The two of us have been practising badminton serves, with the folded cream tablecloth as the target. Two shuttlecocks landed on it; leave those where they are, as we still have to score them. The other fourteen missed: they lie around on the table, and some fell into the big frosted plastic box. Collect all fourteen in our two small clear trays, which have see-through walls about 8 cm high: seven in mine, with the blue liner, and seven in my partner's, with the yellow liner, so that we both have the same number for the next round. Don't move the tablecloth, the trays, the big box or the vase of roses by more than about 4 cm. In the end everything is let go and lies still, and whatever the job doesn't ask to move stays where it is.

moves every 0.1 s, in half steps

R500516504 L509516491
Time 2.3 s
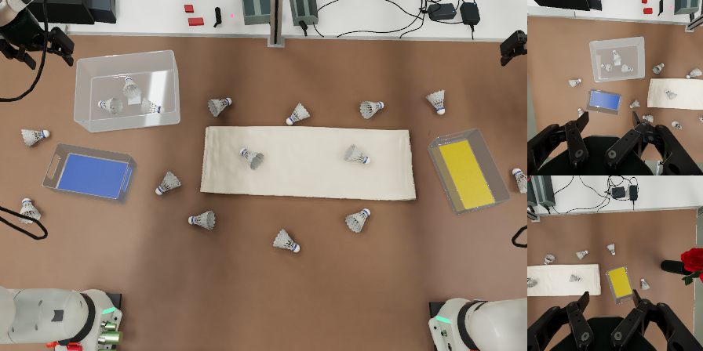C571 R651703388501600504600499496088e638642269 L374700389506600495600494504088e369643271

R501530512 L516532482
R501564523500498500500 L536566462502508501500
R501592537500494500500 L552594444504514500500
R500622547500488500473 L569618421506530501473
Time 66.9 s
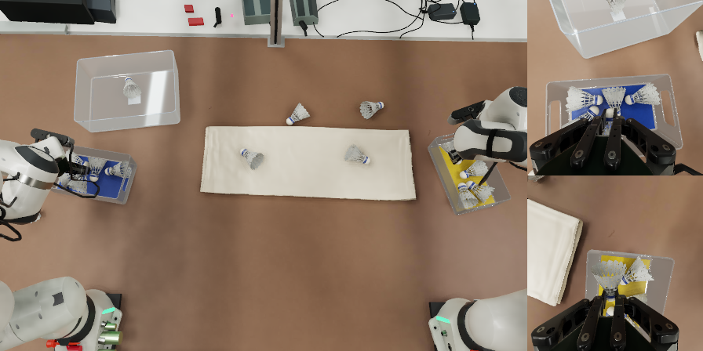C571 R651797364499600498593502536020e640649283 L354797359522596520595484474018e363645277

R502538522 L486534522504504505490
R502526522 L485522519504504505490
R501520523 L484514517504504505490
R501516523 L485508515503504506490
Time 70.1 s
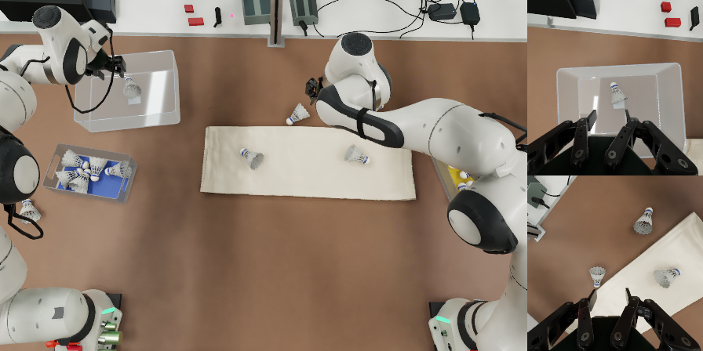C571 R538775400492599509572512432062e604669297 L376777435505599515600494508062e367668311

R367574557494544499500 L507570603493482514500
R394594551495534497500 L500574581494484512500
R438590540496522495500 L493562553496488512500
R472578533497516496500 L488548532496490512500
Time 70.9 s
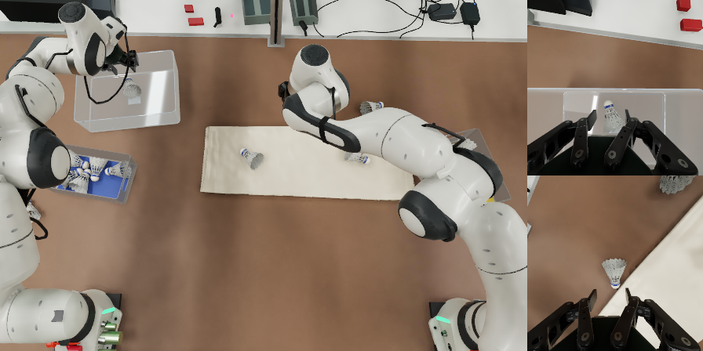C571 R520794408492599510560513421062e593694306 L378791448503599513599495513062e370687323

R509484500496506495500 L487490495496494512500
R511490497496506495500 L488492494496494512500
R510494498497506496500 L492494494497494510500
R507498499 L496496495497496505500
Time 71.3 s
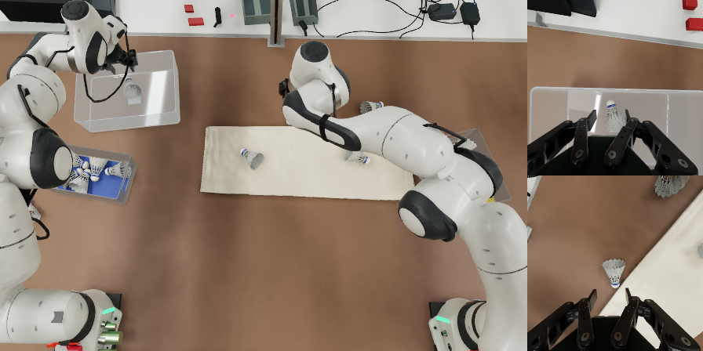C571 R521792408493599508558511420062e593694306 L377791448499599512599499515062e371687323

R505500498 L496498495
L495498497
L496500500
hold
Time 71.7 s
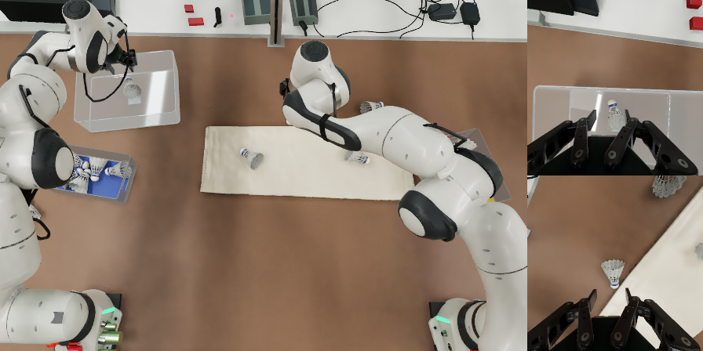C571 R521792407494599508558510419062e593694306 L376790447498599512599501516062e371687323

hold
hold
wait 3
R497516501501492498485 L502518501501484498500
R495532502501486498484 L501536503501470498500
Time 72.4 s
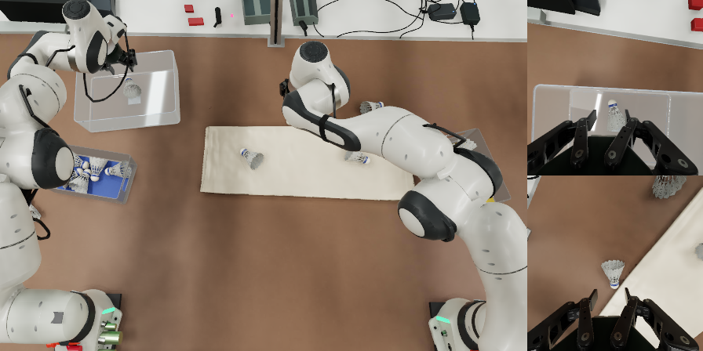C571 R521793407495599508559510420055e593695306 L376791447498599511598500519061e371687324

R492552503501480498487 L500560504500458500500
R488564505500476500500 L498578508502454501500
R486564509502480501500 L500578513502468501500
R485556512503486504500 L501572519504482500500
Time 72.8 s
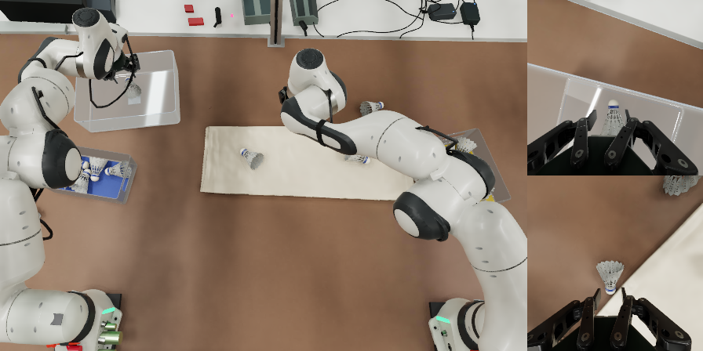C571 R522801406497600507565507424046e592699307 L376801446495600508593502538061e373692326

R485544512502490505500 L501556523505490498500
R484532514503492506500 L501544523507494499500
R484518514503494506500 L501526523507498499500
R484508514503494506500 L503512520507498499500
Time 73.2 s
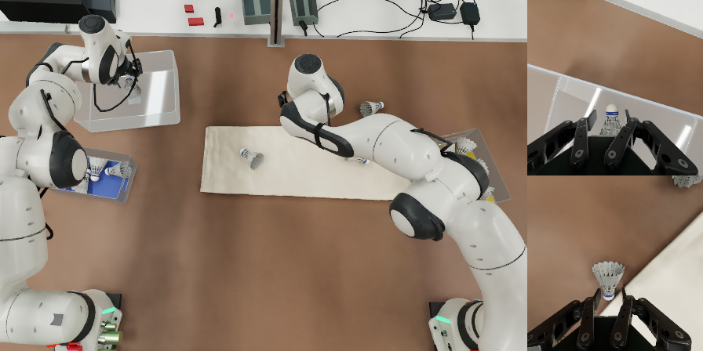C571 R522806406497600507566507425046e591703308 L375808447494600508592502540061e373697327

R484504514503494506500 L504504518507498499500
R485502512503494506500 L505500516505500498500
R485508510503494506460 L503500515505498498460
R486512509503494506460 L504502513505498498460
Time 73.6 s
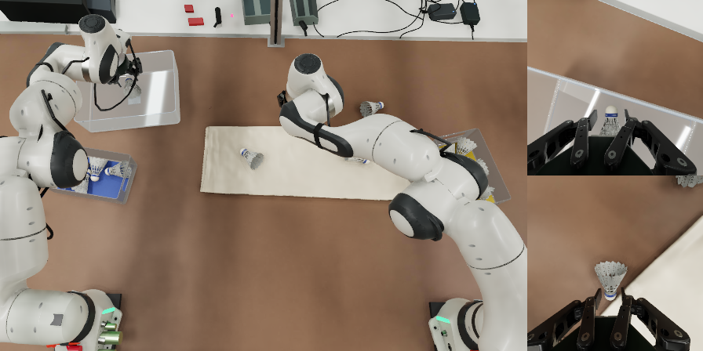C571 R521806407497600508567508426039e591704308 L375807448494599509591501540054e373698328

R489512508502496505460 L503504511505498498460
R492510507502496505466 L503504506503500499460
R492508507502496505475 L503504504503500499461
R492506507502496505478 L502500501500500500471
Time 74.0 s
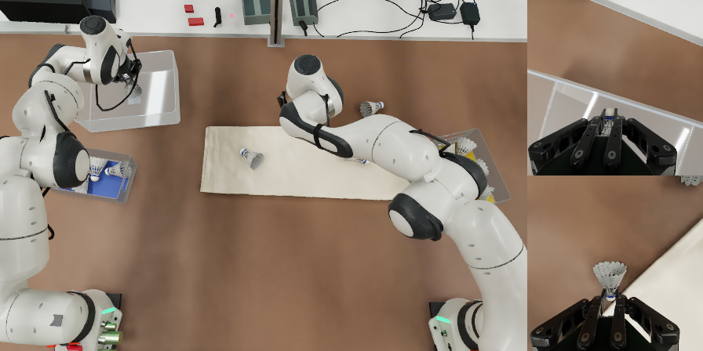C571 R521807407496600508567508426022e591704308 L376808449495599511591500541020e374698328

R493484505502496505478 L500484500500500500479
R493462505502498505478 L498472499500500500480
R501412503 L499440497500500500480
R511366497 L499412493
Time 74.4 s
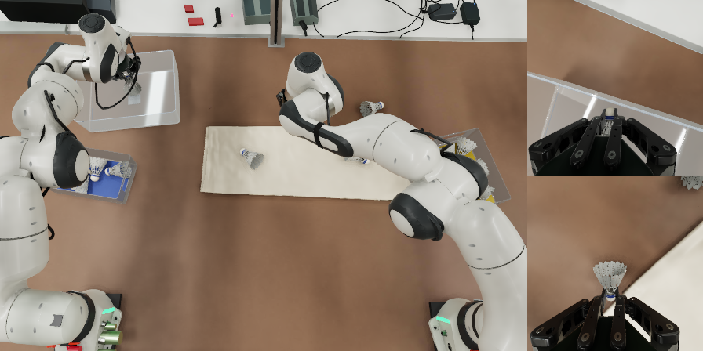C571 R519802409495599510567511427022e592702307 L376805451495599513591499541020e374697327

R542330481495500504490 L499382484
R572316461492502503490 L499360472494500499490
R618336435487504502490 L497362444491500500490
R649362413482506504490 L494372420491498500490
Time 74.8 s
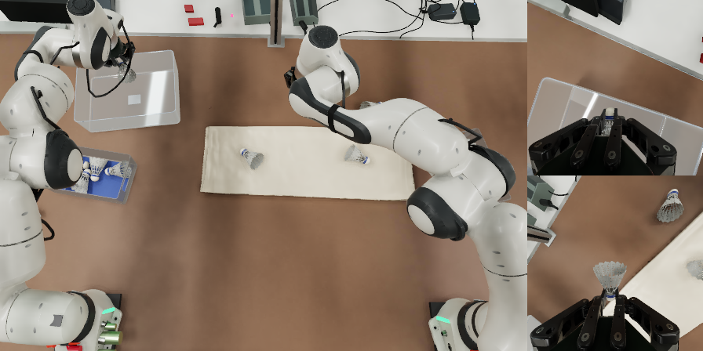C571 R527777412493599512565514426022e597686304 L376787452495599515591498542020e374689324

R676404393479506505490 L492398378491496500490
R691436381480508508490 L490420346491492500490
R697466375481508510490 L489442318491488500490
R694482376483510511490 L489454305493486501490
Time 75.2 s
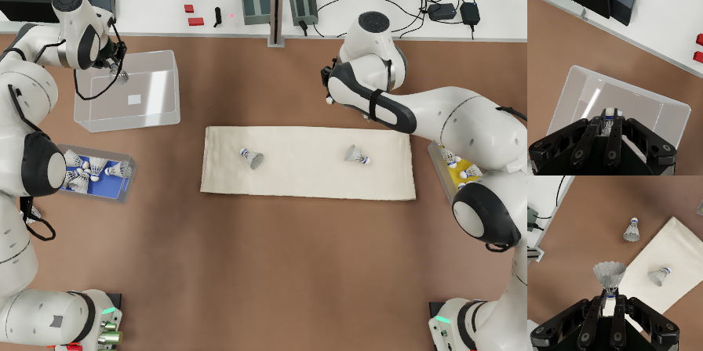C571 R553767403492600504562508422022e610665297 L374775439495599513589499546020e374673314

R691492377486510513490 L490468296494486499490
R688494382489510512490 L490476291496486500490
R686494387489510512490 L490484291497486501490
R684492391492512511490 L489488293499486502490
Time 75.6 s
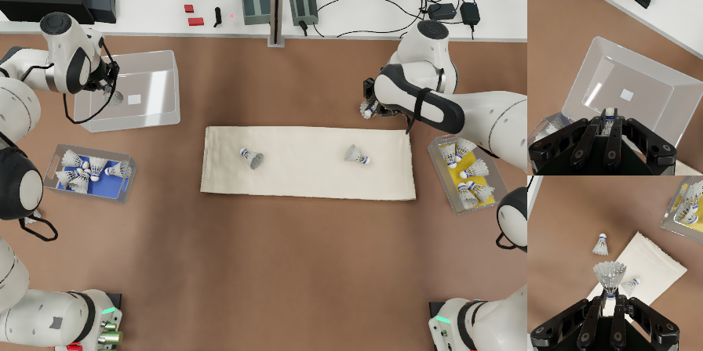C571 R582768392488599497558505418022e622654288 L373773417495599510584499554020e373657299

R682490394492512511490 L490488296498488504490
R680488398494512512490 L490488299500488504490
R676488400494512512490 L491490301501488503490
R674488401492512511490 L492494304501488503490
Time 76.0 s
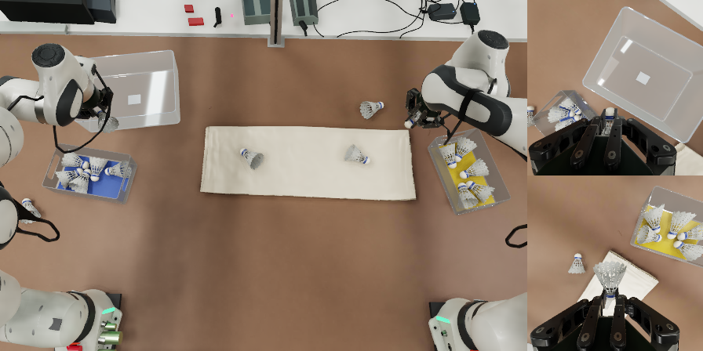C571 R611768382485599494553503415021e631647280 L371773394494599508579500561020e372648283

R670492399491512513490 L490502307501488503490
R666496399489512512490 L491508310503490504490
R660508401489510512490 L494520323503492504490
R656518405491508513490 L495532333504494502490
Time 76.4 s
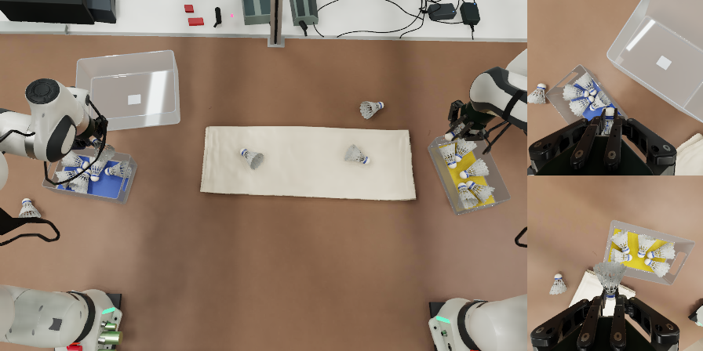C571 R640769372482598490548500412021e638645275 L370776371493599507575501567020e369642268

R630540417494506512490 L495544364
R606558427494506511490 L494552391504498502490
R559564447498504508490 L494548425
R527566467499502506490 L496542448
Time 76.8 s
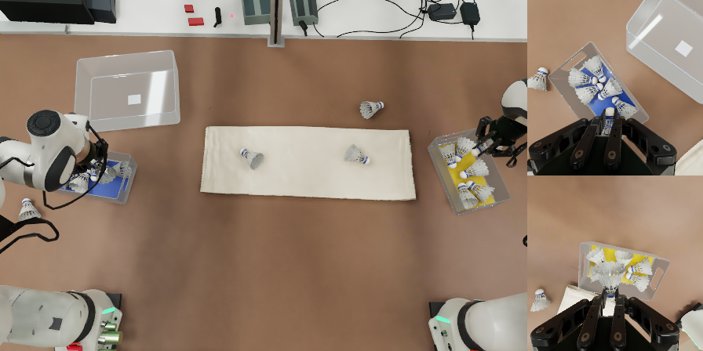C571 R657776363479597487546498411021e642645275 L369784358493599508572500569020e368641262

R502550483 L497524467503504504490
R493530492 L498514478503506504490
R491514495 L498506483502506505490
R490504497504504505490 L498504483500504504490
